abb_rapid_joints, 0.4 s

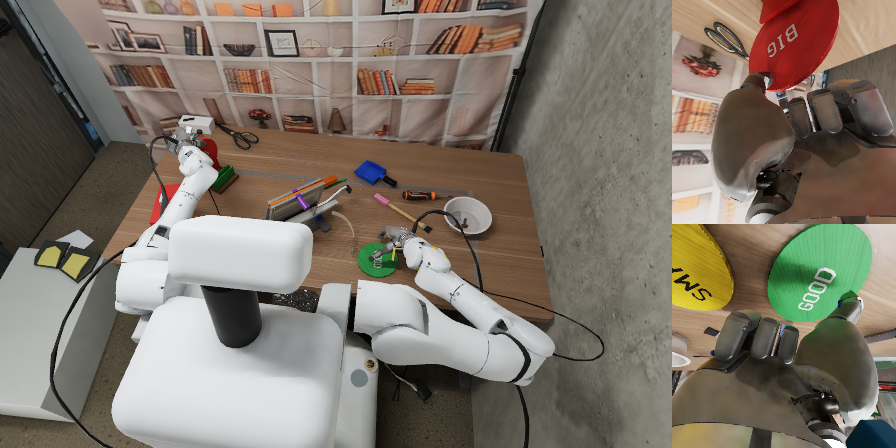R joints -71 -70 -18 -127 -6 -30 11, 445 -215 26, -8 30 -95, -95 28 17, 91, tips -77 -114 230, -75 -223 229, -31 -148 132, -10 -150 128, 9 -157 121. L joints 25 28 19 -77 20 54 9, 749 461 159, 52 -12 -84, 31 95 6, 4, tips -52 163 212, -54 177 214, -28 156 122, -8 158 118, 12 163 109. Camera -287 -155 1106, 61 7 -79, 11 -99 0
T_ROB_R: MoveAbsJ [-70.8,-69.6,-18.1,-126.6,-6.4,-30.4,10.6], vmax, fine, tool0;
T_ROB_R: g_MoveTo 91.3;
T_ROB_R: Set_thumb [-77.2,-114.0,229.7];
T_ROB_R: Set_index [-75.4,-222.9,229.3];
T_ROB_R: Set_middle [-30.9,-147.9,132.3];
T_ROB_R: Set_ring [-9.9,-149.6,128.4];
T_ROB_R: Set_little [9.3,-156.7,120.9];
T_ROB_L: MoveAbsJ [25.5,28.5,18.6,-77.1,20.1,53.6,9.3], vmax, fine, tool0;
T_ROB_L: g_MoveTo 3.6;
T_ROB_L: Set_thumb [-52.2,163.3,212.1];
T_ROB_L: Set_index [-53.6,177.3,214.2];
T_ROB_L: Set_middle [-28.3,155.9,121.7];
T_ROB_L: Set_ring [-7.9,158.4,118.0];
T_ROB_L: Set_little [12.2,163.0,108.7];

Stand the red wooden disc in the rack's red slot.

T_ROB_R: MoveAbsJ [-70.5,-68.3,-19.7,-124.7,-7.8,-29.1,10.1], vmax, fine, tool0;
T_ROB_R: g_MoveTo 93.2;
T_ROB_R: Set_thumb [-77.1,-114.3,229.8];
T_ROB_R: Set_index [-75.3,-222.5,229.5];
T_ROB_R: Set_ring [-9.9,-149.7,128.4];
T_ROB_L: MoveAbsJ [25.9,27.7,18.4,-75.6,19.9,52.3,10.3], vmax, fine, tool0;
T_ROB_L: g_MoveTo 28.2;
T_ROB_L: Set_thumb [-53.7,160.9,213.4];
T_ROB_L: Set_index [-54.5,179.7,215.2];
T_ROB_L: Set_middle [-28.4,155.9,121.6];
